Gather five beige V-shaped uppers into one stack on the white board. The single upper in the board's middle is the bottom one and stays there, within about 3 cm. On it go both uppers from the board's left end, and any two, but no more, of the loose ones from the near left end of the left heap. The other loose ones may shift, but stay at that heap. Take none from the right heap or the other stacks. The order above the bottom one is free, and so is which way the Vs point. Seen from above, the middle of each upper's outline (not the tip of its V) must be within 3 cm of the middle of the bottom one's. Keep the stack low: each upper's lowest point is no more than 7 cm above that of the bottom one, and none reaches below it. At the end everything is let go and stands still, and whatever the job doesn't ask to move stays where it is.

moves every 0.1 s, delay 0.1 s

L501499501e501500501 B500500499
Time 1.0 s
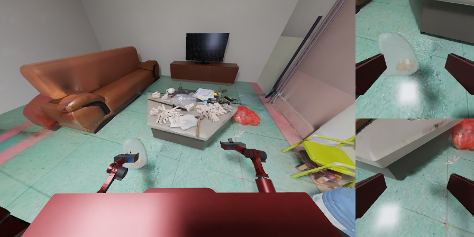C541 R603695385501567574600498500092e606657252 L391709367500570572600500500092e386660236 E500541

R502497502 L501498500498498500500e504500504
R502496502 L503493503497497500500e508501510
R501497501 L506488505496496501500e512500515
L508483506495494501500e515500520
L508477507495493500500e518499523
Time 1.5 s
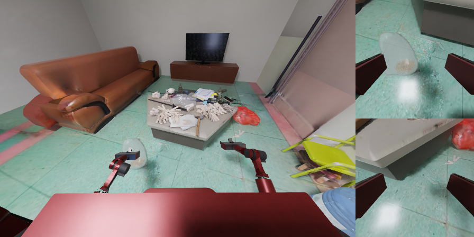C541 R603695385501567574600498500092e606657252 L394703370496573568600501506092e391659243 E500541

L509472506494493500500e520498526
L509468504494491500500e522496528
L509464502494490500500e524495529
L509463498494490499500e524493530
L508461495495489498500e524491529
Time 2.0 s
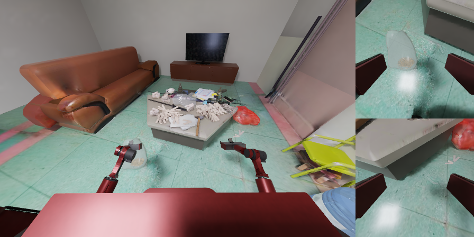C541 R603695385501567574600498500092e606657252 L400684372486580558598501522092e402657258 E500541

L508461491494488499500e524490529
L508463488494489498500e523488528
L508465487495490497500e521488524
L508469485496490498500e519488522
L507473485496491498500e516489518
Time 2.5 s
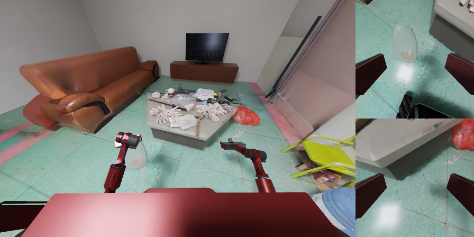C541 R603695385501567574600498500092e606657252 L404663365478586547591500541092e414652271 E500541

L506479487496493498500e513490515
L504486490497495498500e509493511
L502493493498497499500e505496505
L500499497e502499501
L499502498
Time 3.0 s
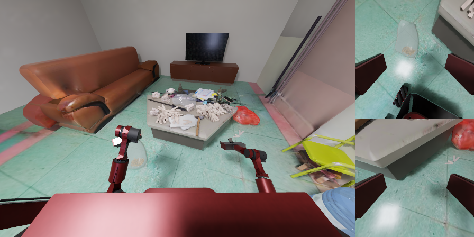C541 R603695385501567574600498500092e606657253 L407656361477588542588499548092e419648278 E500541

L499502498
L499503499
L499503499
L499502498
L499502499
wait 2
B505500494
B510500489
B515500485
B518500482
B519500481
B520500480
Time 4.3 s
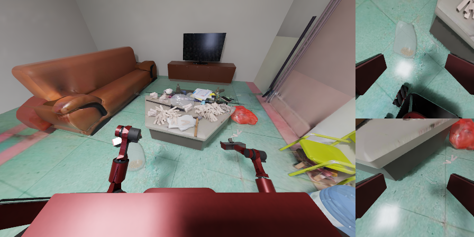C541 R607694388502567574600498499092e608656255 L410655367478588542588499547092e421647283 E500541

B519500480
B520500480
B519500480
B519500480
B519499480
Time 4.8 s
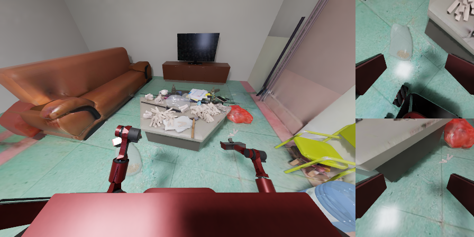C541 R610694385502567574600498499092e611657252 L413655364478588542588500547092e424648280 E500541

B519499480
B520499480
B520499480
B520499480
B519499480
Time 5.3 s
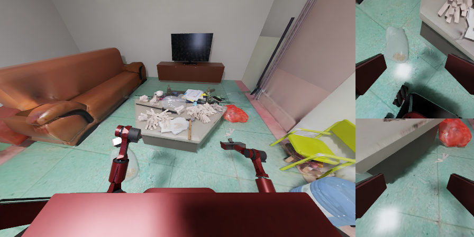C541 R610695386501567574600498500092e613657253 L413656363478588542588500548092e425648279 E500541

B519500480
B519500480
B519500480
B520499479
B520499480
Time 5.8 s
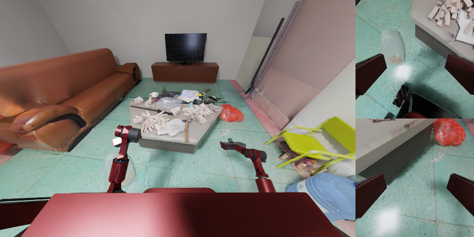C541 R607696386501567574600498500092e610659253 L411657363478588542588500548092e423650279 E500541

B520499480
B519499480
B519500480
B519500480
B519500479
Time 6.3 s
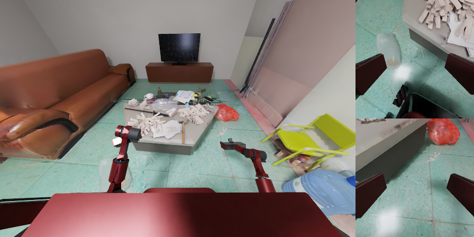C541 R611694388501567574600498500092e614657255 L414655364478588542588500548092e426648280 E500541

B519499480
B520499480
B520499480
B520500480
B520500480
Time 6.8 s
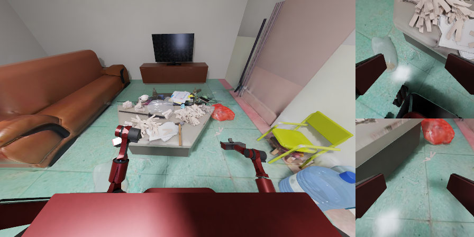C541 R609690390501567574600498500092e612652257 L413651366477588542588500548092e425643282 E500541

B519500480
B519499480
B519499480
B519499479
B519500480
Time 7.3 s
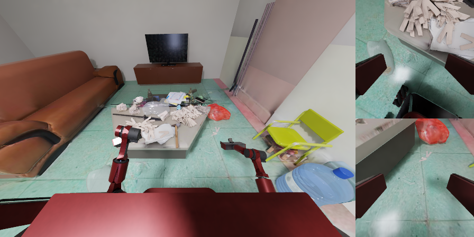C541 R606695392502567574600498499092e608658259 L409656370478588542588500547092e421649286 E500541

B520500480
B520500480
B520500480
B520500480
B519499480
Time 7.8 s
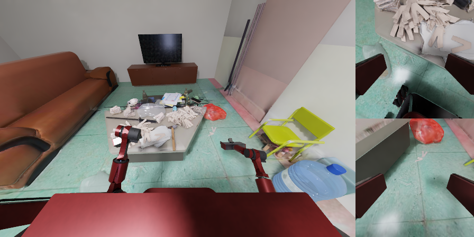C541 R612697385502567574600498499092e615659252 L416658363478588542588500548092e427650278 E500541

B519499480
B519499479
B519500480
B520500480
B520500480
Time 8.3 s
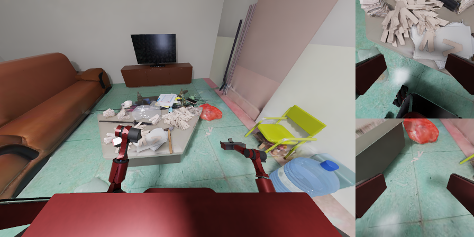C541 R608693387501567574600498501092e611656254 L411654362477588542587500549092e424647278 E500541

B520500480
B519500479
B519500480
B519500480
B519500480
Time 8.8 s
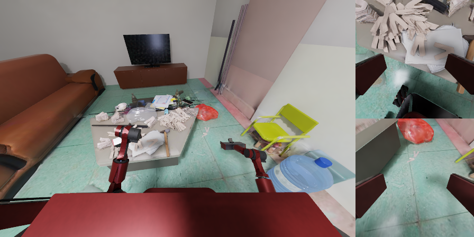C542 R609700387501567574600498500092e611662254 L412661364478588542588500548092e424653280 E500541

B520500480
B520500480
B520499480
B515499485
B509500490
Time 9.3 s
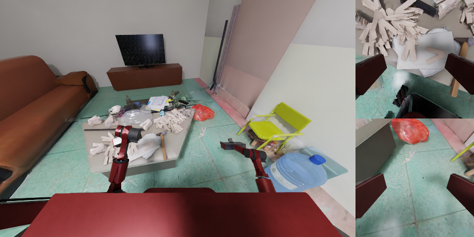C541 R610695386502567574600498499092e612657253 L413656364478588542588500547092e424648279 E500541

B505500495
hold
hold
hold
hold
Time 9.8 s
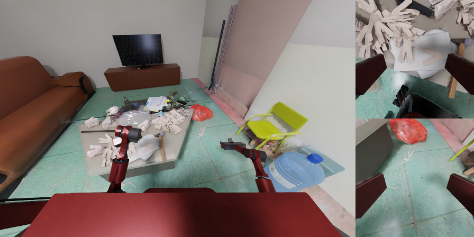C542 R607696385501567574600498500092e609658252 L410657361477588542588500548092e419650276 E500541

L497507502e495503497
L490528508500503502500e481510487
L481552511500505503500e466517476
L475568507500505502500e456519467
L473572500499505501500e455516465
L475563495499504500500e461511470
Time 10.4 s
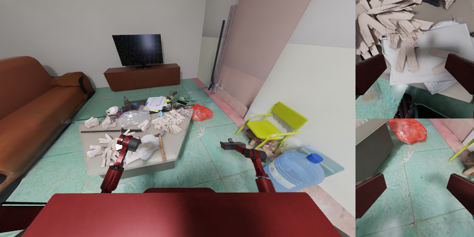C542 R607696385501567574600498500092e609658252 L400685365478587544591502541092e407656266 E500541

L483541494e475506480
L493516496e490502492
L498502499
hold
hold
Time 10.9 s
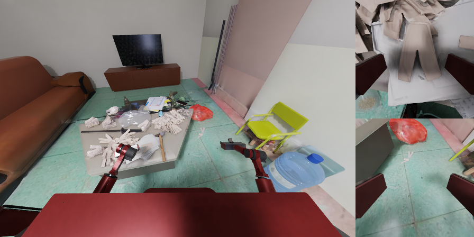C542 R607696385501567574600498500092e609658252 L396696363479588543592502540092e398658260 E500541

hold
L500505504498500499500e500498507
L499513510494499496500e499494519
L499513511494499495500e498493521
L500504507497499497500e499496511
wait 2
